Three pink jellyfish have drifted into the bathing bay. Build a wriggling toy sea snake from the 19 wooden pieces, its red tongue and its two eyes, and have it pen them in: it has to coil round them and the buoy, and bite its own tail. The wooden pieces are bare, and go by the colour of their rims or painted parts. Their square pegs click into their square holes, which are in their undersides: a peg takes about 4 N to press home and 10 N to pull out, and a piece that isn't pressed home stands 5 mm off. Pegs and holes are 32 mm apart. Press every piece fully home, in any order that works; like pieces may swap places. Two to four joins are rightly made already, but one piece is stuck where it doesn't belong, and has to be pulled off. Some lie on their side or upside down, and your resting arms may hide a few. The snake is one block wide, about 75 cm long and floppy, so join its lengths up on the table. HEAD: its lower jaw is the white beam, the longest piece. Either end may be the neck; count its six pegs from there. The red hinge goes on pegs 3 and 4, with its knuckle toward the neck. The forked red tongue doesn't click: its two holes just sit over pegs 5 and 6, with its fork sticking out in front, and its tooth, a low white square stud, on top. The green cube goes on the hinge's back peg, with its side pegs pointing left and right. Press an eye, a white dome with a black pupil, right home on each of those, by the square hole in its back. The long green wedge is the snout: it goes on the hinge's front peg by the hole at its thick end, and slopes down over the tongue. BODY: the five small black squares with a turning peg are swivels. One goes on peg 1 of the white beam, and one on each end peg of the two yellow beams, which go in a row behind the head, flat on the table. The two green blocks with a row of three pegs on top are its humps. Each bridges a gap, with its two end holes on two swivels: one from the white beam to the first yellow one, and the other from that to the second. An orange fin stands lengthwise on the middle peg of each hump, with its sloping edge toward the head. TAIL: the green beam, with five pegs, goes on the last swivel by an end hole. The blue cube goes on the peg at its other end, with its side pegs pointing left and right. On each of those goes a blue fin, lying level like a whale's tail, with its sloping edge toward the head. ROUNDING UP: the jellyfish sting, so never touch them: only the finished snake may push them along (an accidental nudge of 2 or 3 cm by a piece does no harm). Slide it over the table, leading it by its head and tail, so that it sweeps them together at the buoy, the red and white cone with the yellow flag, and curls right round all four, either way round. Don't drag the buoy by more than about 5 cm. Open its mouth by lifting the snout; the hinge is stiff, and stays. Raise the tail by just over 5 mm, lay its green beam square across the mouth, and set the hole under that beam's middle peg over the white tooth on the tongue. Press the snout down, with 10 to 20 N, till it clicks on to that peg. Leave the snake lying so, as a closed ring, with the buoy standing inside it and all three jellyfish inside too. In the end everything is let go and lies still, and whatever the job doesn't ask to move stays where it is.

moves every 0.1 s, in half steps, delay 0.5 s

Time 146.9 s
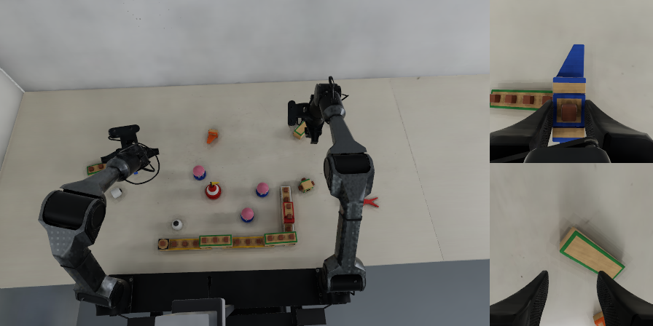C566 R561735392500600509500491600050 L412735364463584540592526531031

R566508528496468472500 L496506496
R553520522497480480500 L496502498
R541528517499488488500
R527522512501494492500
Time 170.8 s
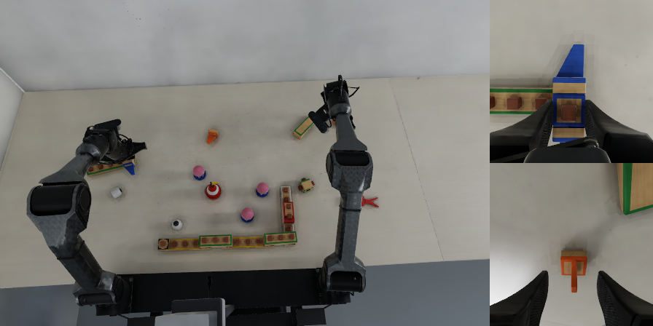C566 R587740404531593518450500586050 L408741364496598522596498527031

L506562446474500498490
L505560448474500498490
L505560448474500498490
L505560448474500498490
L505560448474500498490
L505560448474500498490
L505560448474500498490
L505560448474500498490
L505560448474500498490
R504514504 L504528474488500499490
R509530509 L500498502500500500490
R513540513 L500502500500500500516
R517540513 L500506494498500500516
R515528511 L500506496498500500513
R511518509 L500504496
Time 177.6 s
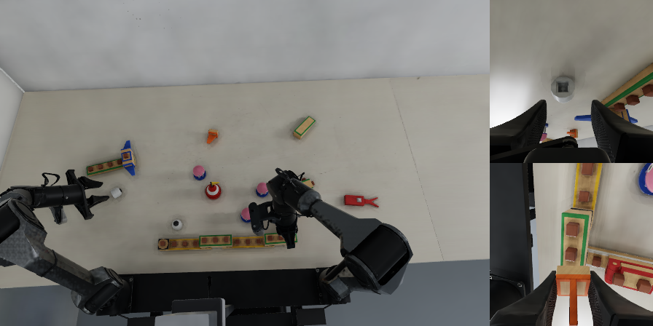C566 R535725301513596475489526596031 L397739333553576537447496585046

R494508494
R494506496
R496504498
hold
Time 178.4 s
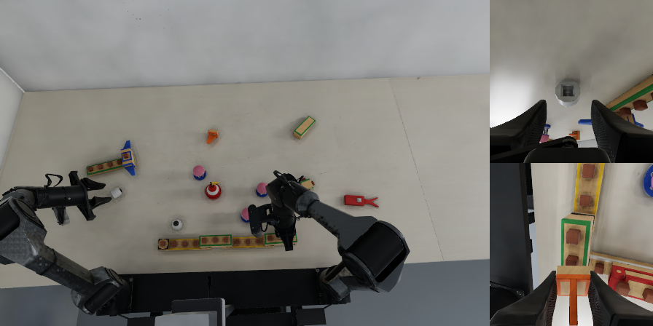C566 R534728300512596474490527596031 L398740333555576535447499585046

R500508498500500502490
R500508498
R502508498
R500504496
R499502492500498502490
R497502492
R497500492
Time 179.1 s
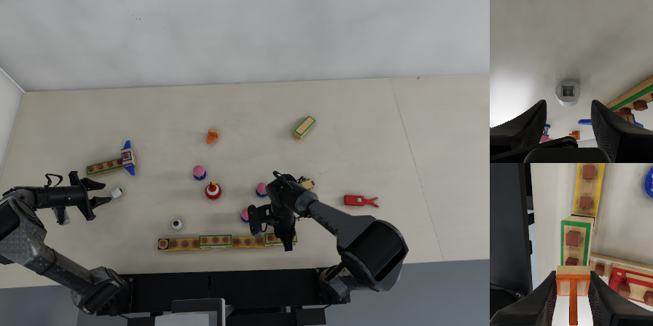C566 R534729300512596474490527596031 L398740333555576535447499585046

R494498496
R494498496
R496498496
R496500496
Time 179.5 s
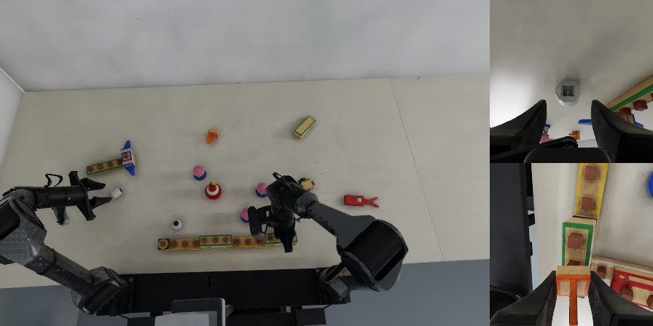C566 R534729299511596473490528596031 L398740333555576535447499585046

R496500498
R498502498
R498504498
R496506498
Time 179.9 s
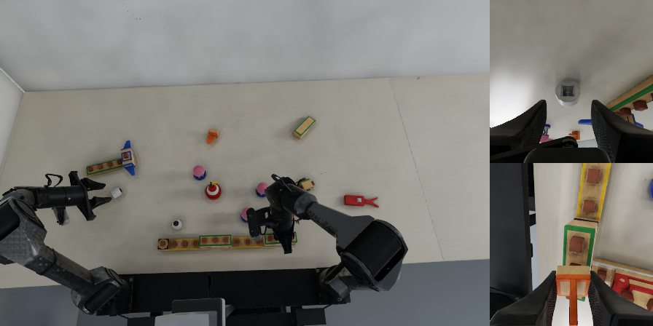C566 R533730299511596474488527595031 L398740333555576535447499585046

R498506498506502494490
R498506500515502489490
R498506498521502481490
R500506498525502480490
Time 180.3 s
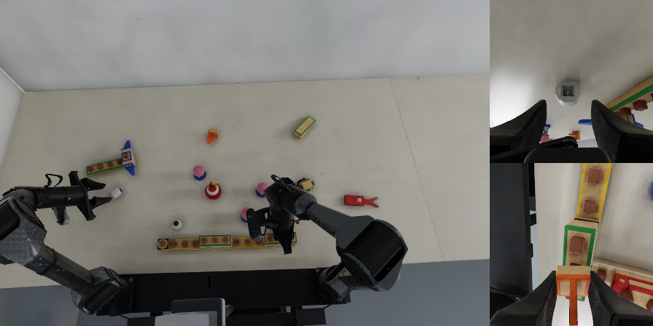C566 R533730299511596474488527595031 L398740333555576535447499585046

R502506500528504478490
R504506502530504476490
R504504504532502474490
R504504504532502474490
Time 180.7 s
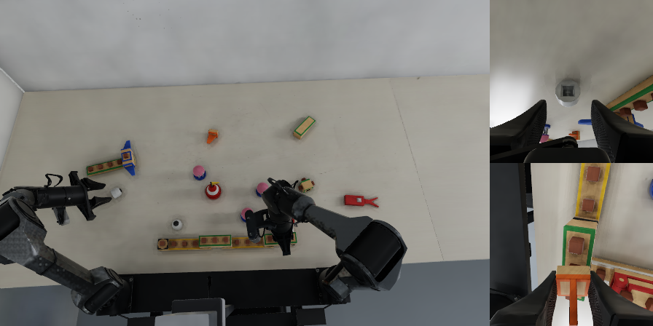C566 R533730298516596478488524596031 L398740333555576535447499585046

R506506506519502485490
R506510506508504495490
R506514504
R508518501498502498490
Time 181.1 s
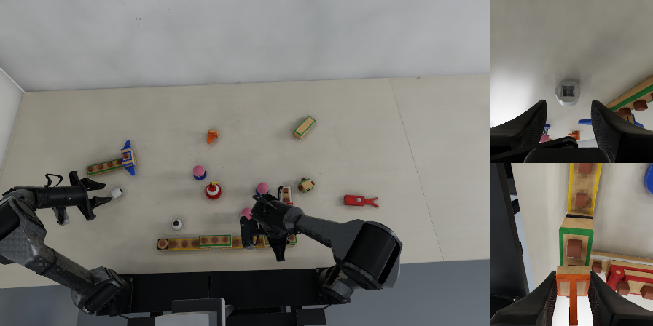C566 R533731298528596493492510599031 L398740333555576535447499585046

R510520499
R510520497
R510518497
R508516497
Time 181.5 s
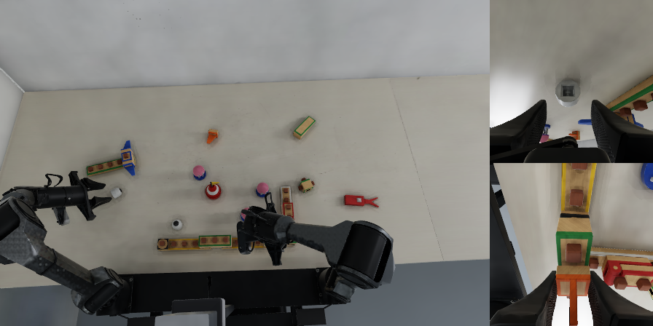C566 R533732298534594502492501600031 L398740333555576535447499585046

R508516499
R508516499
R508516499
R508516499
R508516499
R508516499
R504508498 L508514505500504502500
R500498498500498500490 L515526509500508502500
R502500498500498500516 L521534513502506502500
R504500498500500498516 L521534513
R502500500500500500513 L515526511
L511520509
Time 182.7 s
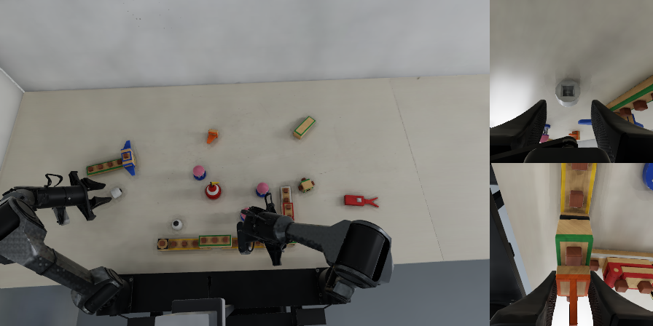C566 R533732298534594502492501600031 L398741333555576535447499585046

R502486500 L506510504
R500472502 L502504502
R502458502
R500450502
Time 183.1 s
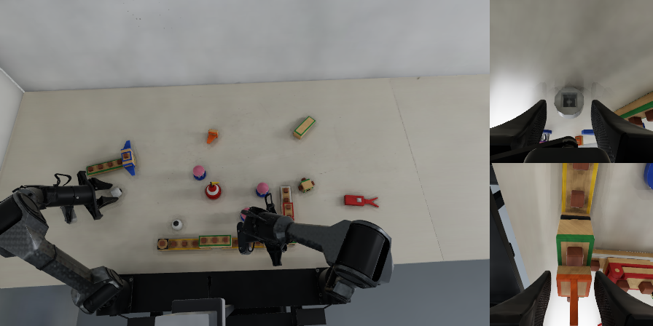C566 R533733298534594502492501600045 L402746334556576534449499586046

R500452502
R502456502
R502468502 L498502500500502500460
R500480502 L498502500500502500460
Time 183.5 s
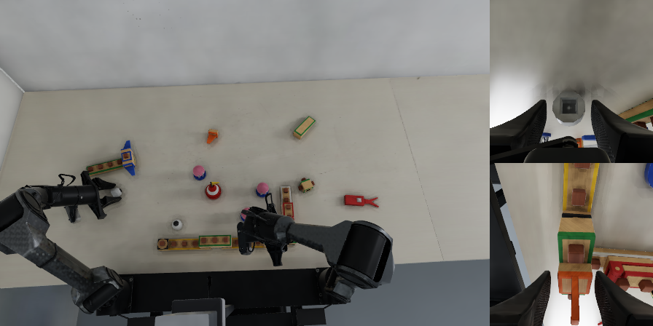C566 R533731298535594502492501600045 L403747335555576534449499586046

R500486502 L498500500500500500470
R498488502 L498500500500500500471
R498488502 L498500500500500500471
R498488502 L498500500500500500471
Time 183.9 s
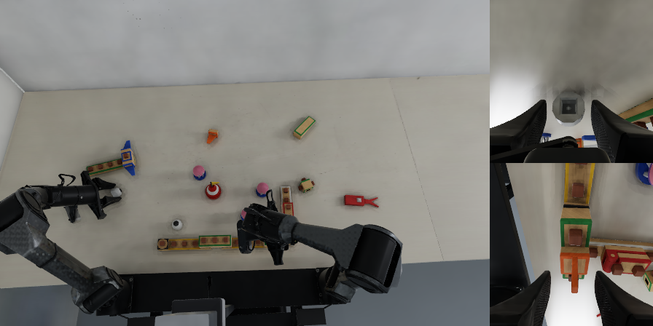C566 R533725298535594502492501600045 L403747335555576534449498586038

R500492502
R500494502
hold
hold
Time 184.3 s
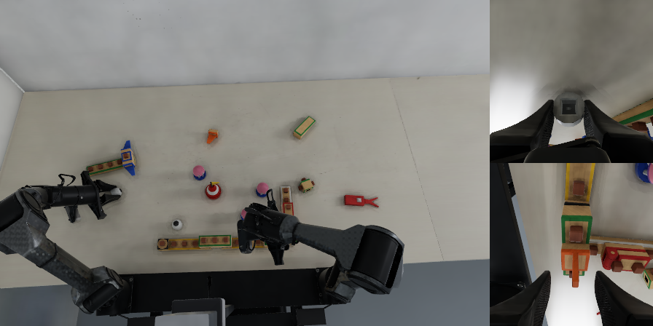C566 R533724298535594501492502600045 L403748335555576534449498586030

hold
hold
R496490498499506508500 L502480502
R494478496501512516500 L504462504
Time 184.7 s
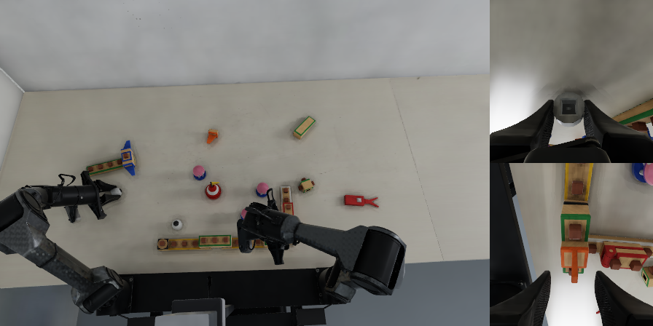C566 R533723298535594502492501600045 L403748335555576534449498586030

R487472491496522524500 L527446516500500496490
R483472487492530528500 L550434529502500494490
R471482482484544527500 L585436544503502488490
R463490480478554525500 L607440553503500484490
R453496483473562520500 L623442556503498480490
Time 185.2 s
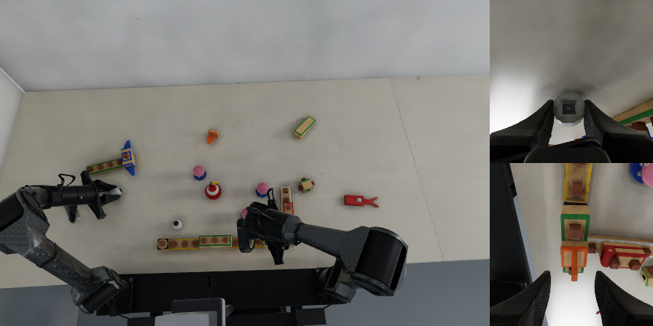C566 R533722298532595502493501600045 L403747335555576534449499586030

R447498488469564518500 L631442553503498480490
R442500496467564518500 L634440541501498478490
R442500502465564518500 L634440533499498478490
R439498512467564518500 L635440523497498478490
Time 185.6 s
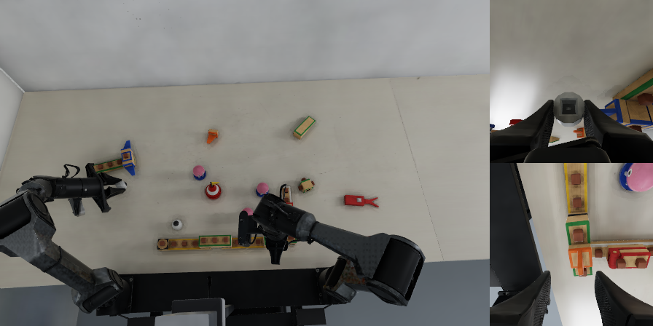C566 R529718296517598492510506599045 L411740340558575533451500587030

R437494520467564518500 L635438515498498476490
R436490532469564520500 L634438505496498476490
R435488542468564522500 L633438497494498476490
R438486556470564524500 L627438486491498477490
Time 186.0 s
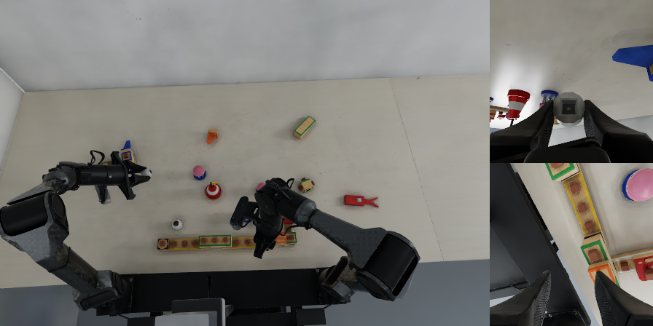C566 R521717294500596473542525587045 L433732347566569532452506588030

R439484566472566524500 L624440480491500477490
R445482578476566526500 L606446477491500479490
R448480589478566527500 L592450476493500482490
R457476599478566527500 L572456479493498484490
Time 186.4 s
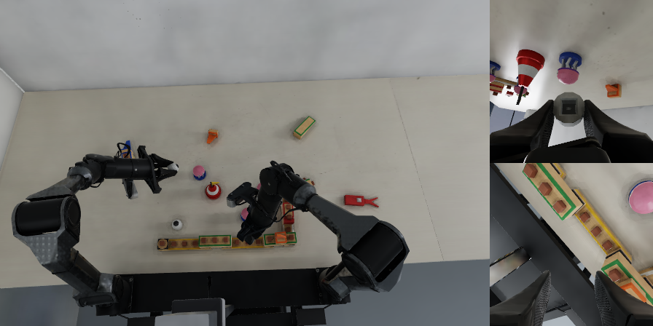C566 R512715297477589459565545562045 L455725348574561528455514588030

R465474608480568527500 L559460480495498486490
R476474615480566527500 L547466483495498490490
R486474617482566527500 L539470485495498492490
R497476610484558525500 L525476490496496494490
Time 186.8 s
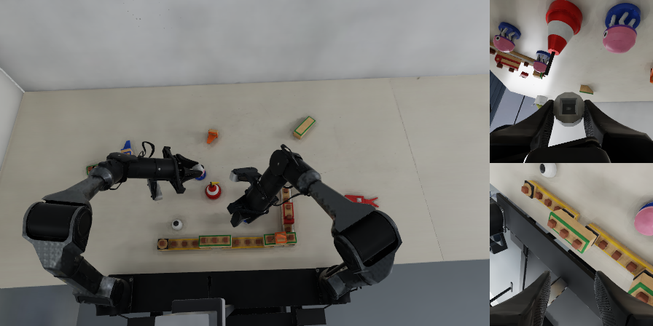C566 R503712307451577459573562528045 L475717344581554523459524588030

R503478600486552523500 L512480497500496494490
R495488580489540517500 L504484500
R484498563491530513500 L502486500
R473512538493520508500 L502488498
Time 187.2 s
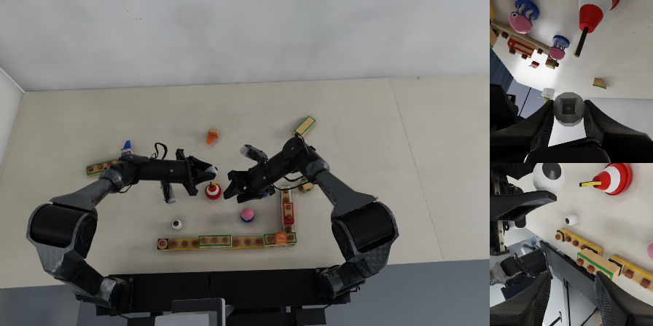C566 R498707323427563474567574495045 L485713341585550520462530588030

R470522522496512502500 L502488498
R477520513498506500500 L502490498
R487516507 L502494500
R495512508 L500496500
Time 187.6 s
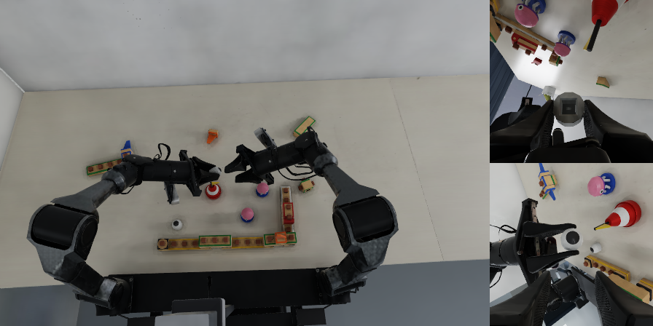C566 R497703337415552490553581474045 L487712340585548520462532587030

R497510508
R499510508
R499510508
R500508506
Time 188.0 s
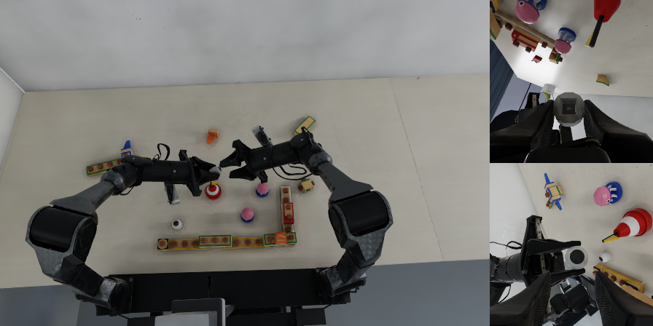C566 R493704340413550494549582470045 L487711340586547521461532587030

R498504504
R498502502
hold
hold
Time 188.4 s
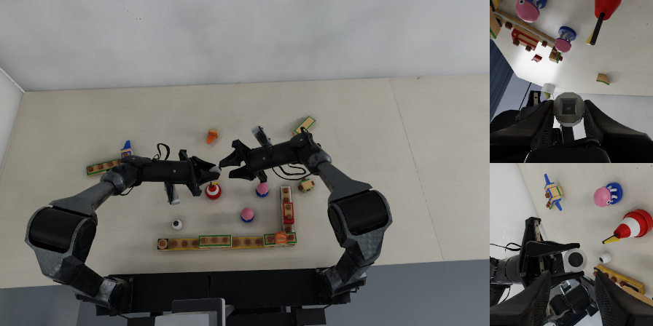C566 R493705340413550494549582469045 L487710340586547521461531587030

hold
R486508497
R472518494
R462522495
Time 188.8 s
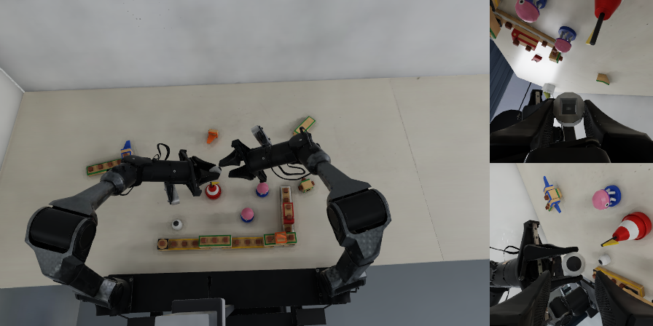C566 R493706341414550495549582469045 L487710340586547521461531587030

R462524497
R470518498
R480512501
R490504501
R496502502
hold
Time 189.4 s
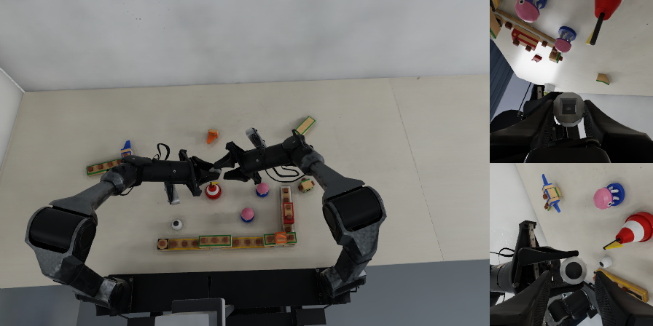C566 R488708340414550495549581469045 L487710340586547521461531587030

hold
hold
hold
R500498498500500500460
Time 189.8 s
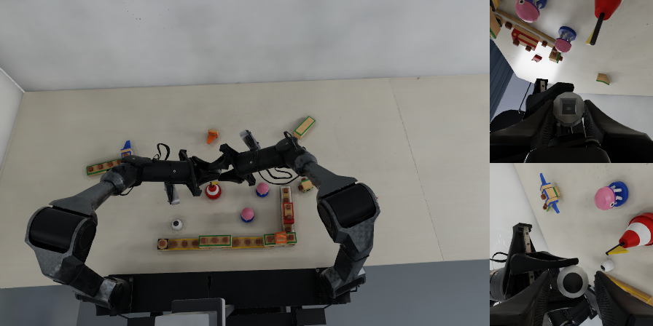C566 R485710340414550495549581469045 L487710340586547521461531587030

R500500500500500500460
R500500500500500500469
R500500500500500500470
R500500500500500500470
R500500500500500500470
hold
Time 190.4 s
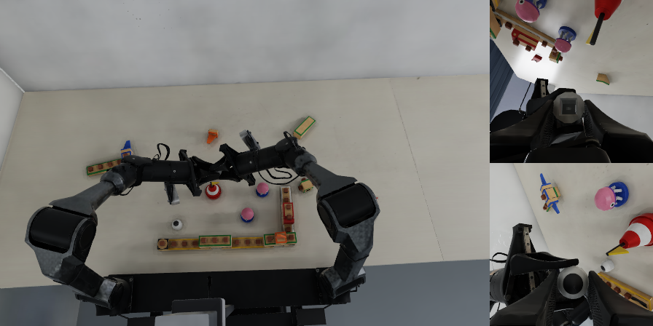C566 R485711340414550495549581469030 L487710340586547521461531587030

hold
hold
hold
L500500500500500500516
L500500500500500500516
L500500498500500500513
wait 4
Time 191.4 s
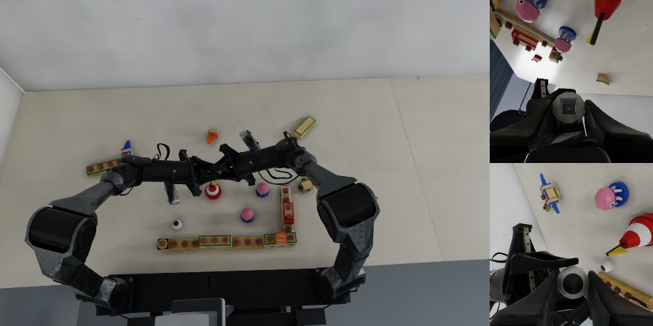C566 R485711340414550495549581469030 L487710340586547521461531587038

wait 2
L482492499
L464482498
R500478500 L439480486503502508500
R500458498 L424484473507506516500
R488464497510488495490 L406508460514510533500
R476480494521476491490 L397528453521514547500
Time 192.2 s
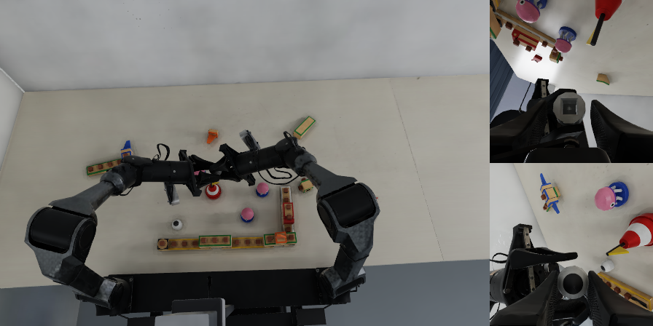C566 R485711340414550495549581469030 L487710340586547521461531587045

R460506491531460486490 L391540453526516558500
R451528491537452480490 L387544458530516562500
R446542492544446479490 L382540466530516564500
R446544492545444479490 L378536470530516564500
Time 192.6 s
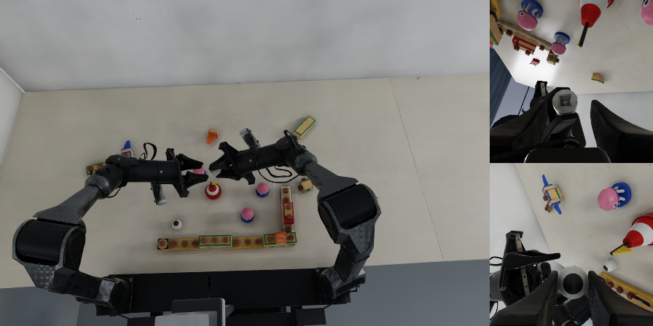C566 R485708341414551496549581469030 L477707338583551523460524588045

R446544496547446479490 L375530474530516564500
R446544498549446481490 L375526476530516566500
R446544500549448481490 L375518478528516566500
R446544504551448483490 L373512480528516566500
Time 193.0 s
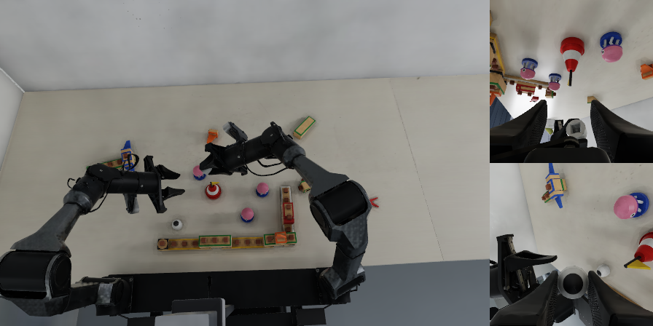C566 R477708341419558488559581495030 L460712330566570525465500594045

R443544506553448483490 L377504480526516566500
R441542508553450483490 L383498480524518564500
R439540508555450486490 L399492485520516557500
R437536508555450486490 L413490488517514551500
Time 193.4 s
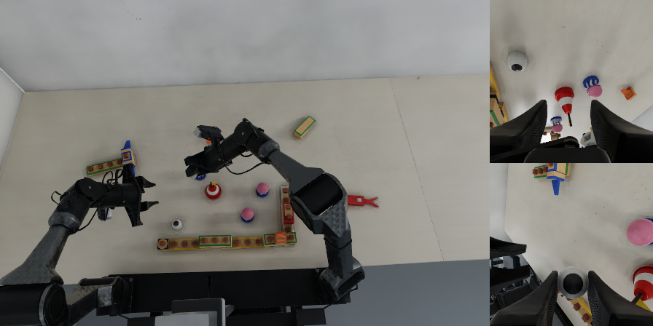C566 R465716341432571482561568540030 L438717324538586533481472594045

R433532508557452488490 L430488491513512543500
R431530507557452490490 L440488494512510537500
R431526505557454490490 L452488497510508529500
R431524505557456492490 L460488499510506525500
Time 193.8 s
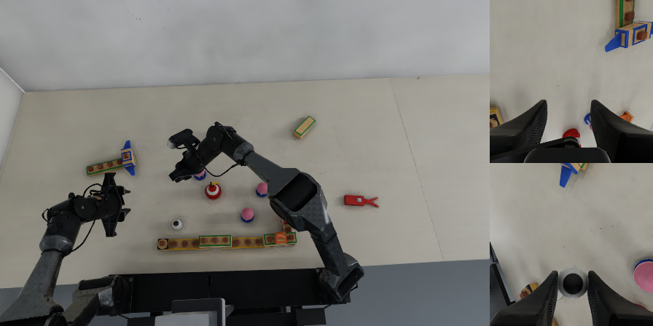C566 R456722341443580484551551570030 L421718320515590541499458591045

R451546509540470495490 L474490502507504516500
R471568510524484498490 L484492505505502510500
R489574511512496499490 L489494507504502506500
R499570516506500500490 L491494507
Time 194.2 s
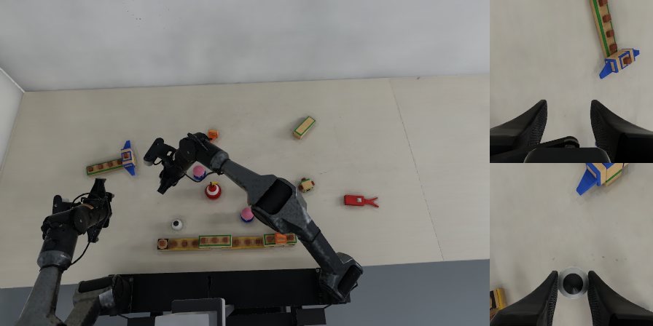C566 R444728340451587493529523593030 L411717317498588547515454588045

R503558512 L493496508
R503548510 L493496508
R503528508 L493496508
R503512508 L496498504
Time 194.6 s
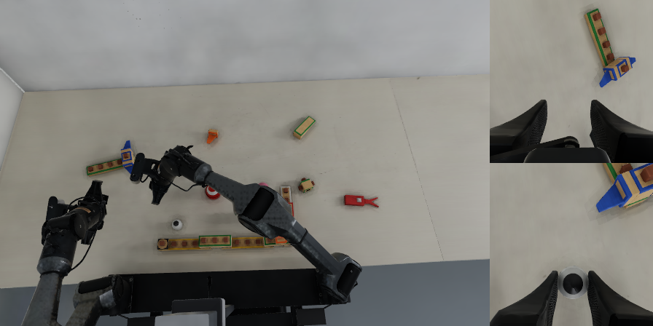C566 R436737339454589501511504599030 L407716316493587549520454586045

R503504508
R503500508
R503500508
R503502508
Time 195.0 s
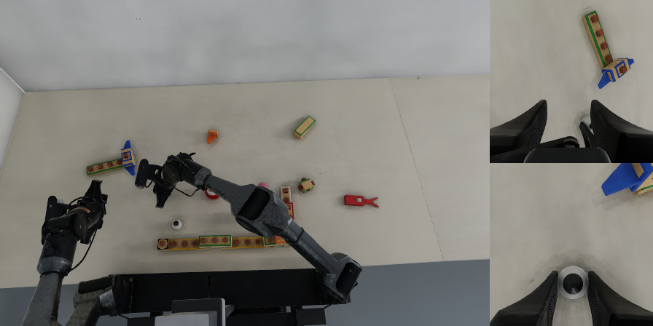C566 R436747339455589502510503599030 L407716317492586550521453586045

R503500508
R506500506
R504500504
R504500502
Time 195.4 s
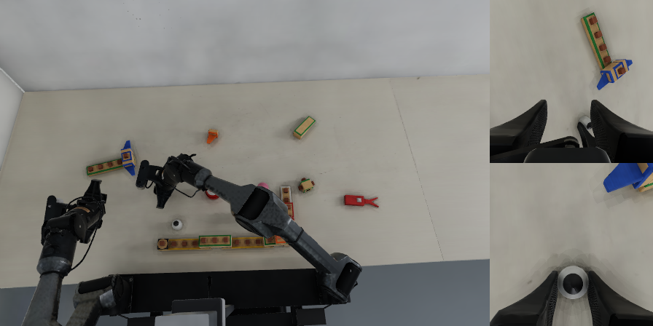C566 R436747339454589503510502599030 L406716317491586550522453585045

hold
hold
hold
hold
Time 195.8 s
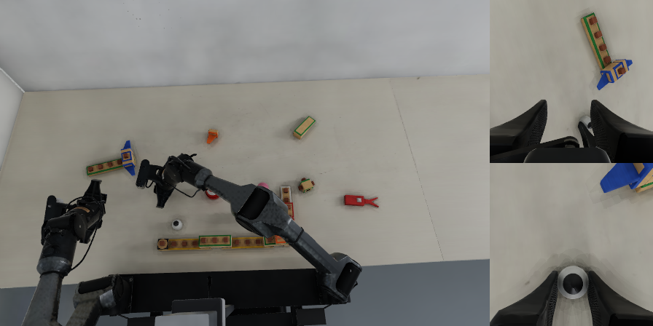C566 R436748340454589503511502599030 L406716317491586550522453585045

hold
R500500500500500498516
R500500500500500500516
R500500500502500500513
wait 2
R496494502
R494494500
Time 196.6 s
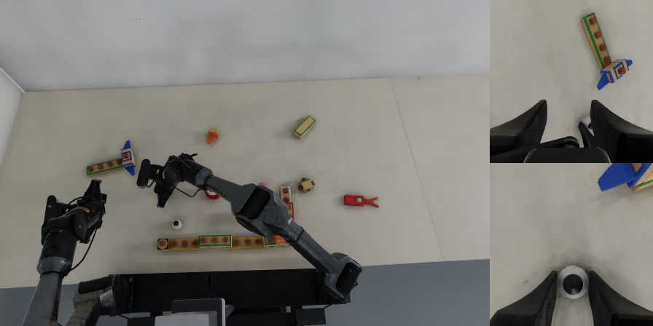C566 R436748340454589503511502599038 L406716317491586550522453585045

R496494500
R496474500
R496456500
R498426498 L516506505494506498505
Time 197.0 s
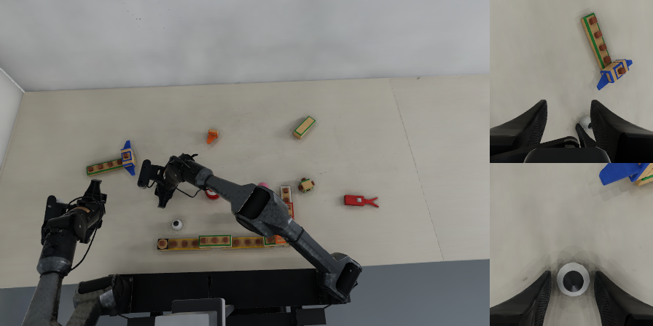C566 R437748340455589503511502599044 L406716317491586550522453585045

R502402496 L531512510488514495505
R540414525502498494518 L555520514480524493500
R578438555507496488518 L571530511473530490500
R613470576509494481509 L596540504465538488500
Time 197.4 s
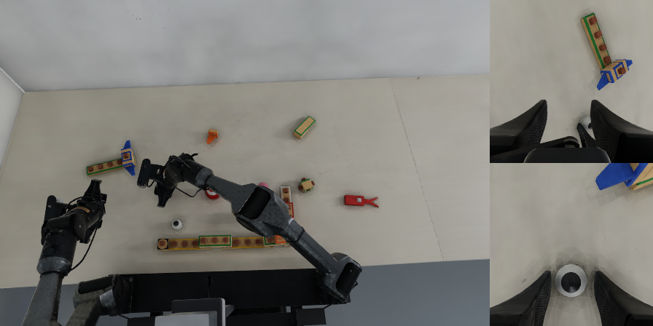C566 R436747341454589504512501599044 L406716317491586550522453585045

R635494583512490477500 L612546499459544487500
R642504572510488475500 L623550488455546489500
R642502562510486477500 L626550480453548491500
R645500550508484476500 L621550466454546493500
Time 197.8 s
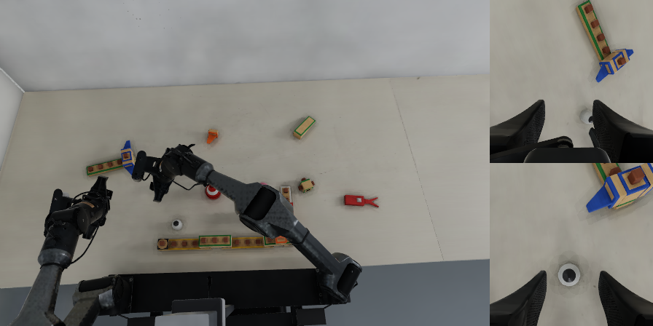C566 R439731344454589506511499599061 L412717320498590545531458586049

R648498542508484476500 L615548458454546497500
R650498532506484476500 L599544452460540499500
R651500522504484476500 L584540449464534500500
R654500512501482478500 L561540456472524500500
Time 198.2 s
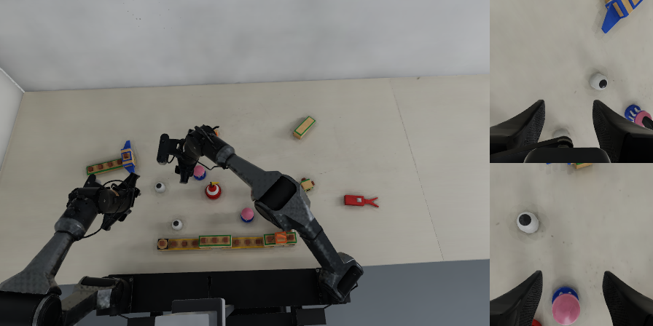C566 R459729356463592510507492599062 L428724321510596525549474583049

R654502502499482478500 L545542461478516501500
R655502492497482478500 L528540470486508501500
R653502484495482478500 L518538477492504499500
R650504470493482480500 L511526485
